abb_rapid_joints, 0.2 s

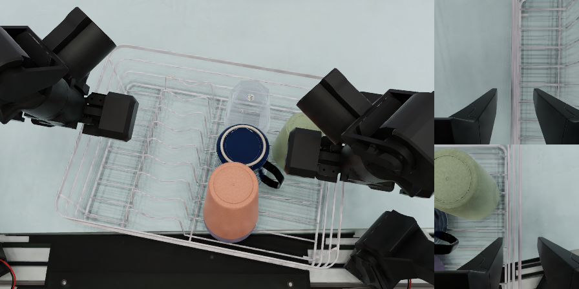R joints -6 47 45 -78 14 53, 120 -250 130, 29 -7 -95, -18 -98 1, 29. L joints 13 75 58 -60 -11 -34, 201 140 128, 29 -3 -96, -19 -98 -3, 31. Camera -110 -64 723, 41 0 -91, 0 -100 0
T_ROB_R: MoveAbsJ [-6.4,46.9,44.6,-77.9,14.3,52.9], vmax, fine, tool0;
T_ROB_R: g_MoveTo 29.5;
T_ROB_L: MoveAbsJ [13.3,75.5,58.5,-59.9,-10.9,-34.4], vmax, fine, tool0;
T_ROB_L: g_MoveTo 31.1;

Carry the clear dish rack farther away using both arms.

T_ROB_R: MoveAbsJ [-7.6,47.2,43.9,-77.1,13.3,52.3], vmax, fine, tool0;
T_ROB_L: MoveAbsJ [14.0,75.7,57.8,-59.0,-10.4,-34.0], vmax, fine, tool0;
T_ROB_L: g_MoveTo 30.5;
